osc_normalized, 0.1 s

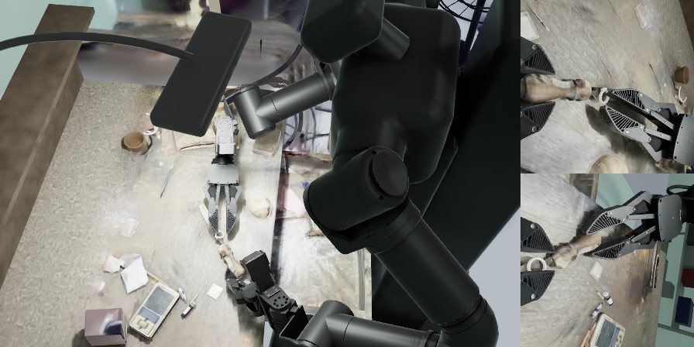R 283 89 36, -26 85 -46, 94 33 9, 21. L 212 174 23, 62 -54 -57, -66 -75 0, 32. Camera 25 648 1174, 15 -54 -83, -96 -28 1

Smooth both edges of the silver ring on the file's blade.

[0.001, 0.000, -0.005, 0.000, 0.000, 0.000, 1.00, 0.000, 0.000, 0.000, 0.000, 0.000, 0.000, 1.00]
